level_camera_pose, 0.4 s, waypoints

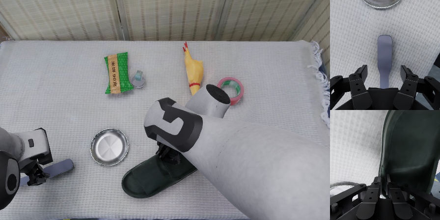R -9 794 165, -42 86 -27, 40 -9 -91, 7. L -370 751 125, 0 100 0, 39 0 -92, 60. Camera 863, 1 92 38, 100 -1 0
R498698291458586473540491409007 L408688281500600500539500408060

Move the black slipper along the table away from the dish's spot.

R496704290458587473541491409003 L408688281500600499537499407060
